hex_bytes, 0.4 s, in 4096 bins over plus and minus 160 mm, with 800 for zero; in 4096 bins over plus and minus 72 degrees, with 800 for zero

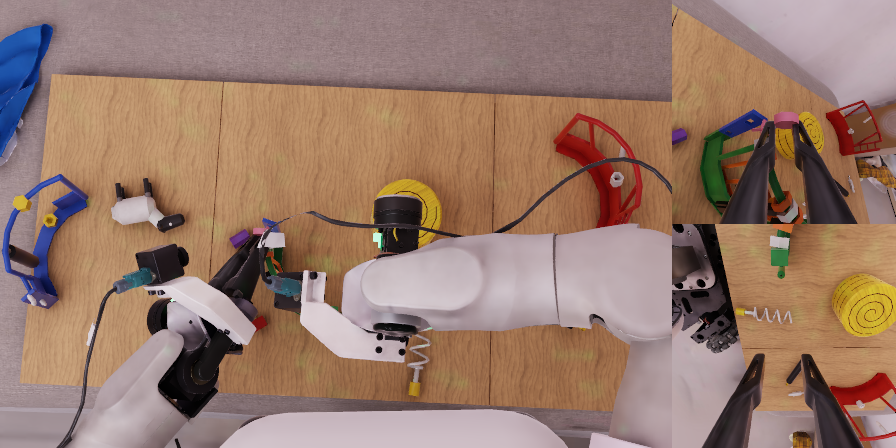R 43 869 78, -1 100 -1, 7 1 100, 25. L -78 907 143, 43 34 84, 70 -72 -7, 14. Camera 1058, 0 98 18, 100 0 0

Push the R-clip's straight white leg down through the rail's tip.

8008008008008008006477D67CA819800800800FFF
